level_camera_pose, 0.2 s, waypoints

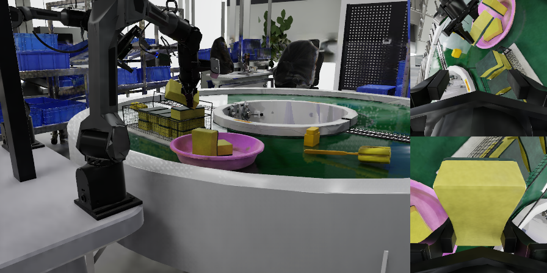R -47 156 1104, 0 84 54, -2 -54 84, 50. L -226 42 1220, 75 56 -34, -63 76 -14, 84. Camera 327, 0 25 97, 100 0 0
R488539526500584554498446584050 L444511555575556466437576486084

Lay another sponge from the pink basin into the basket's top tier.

R474525532474564572532435569036 L448504544579540454440564452085
